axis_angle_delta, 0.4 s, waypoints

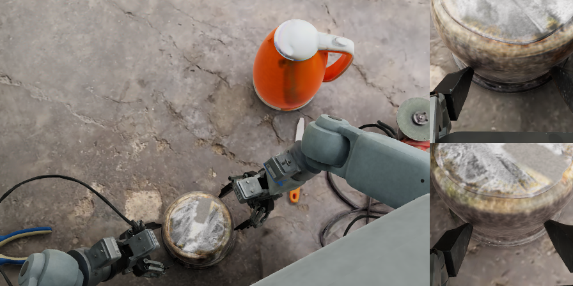R 287 -69 42, 0 69 -72, 100 0 -1, 74. L 287 68 42, 0 -69 -73, -100 -1 0, 75. Camera 107 50 1189, 28 -14 -95, -44 -90 0

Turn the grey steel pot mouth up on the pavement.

right position: -0.1 1.0 0.5; rotation: 0.93 -0.24 -0.28 0.8; gripper: 6.6
left position: -0.1 -1.2 0.5; rotation: -0.96 -0.16 -0.23 1.3; gripper: 6.6
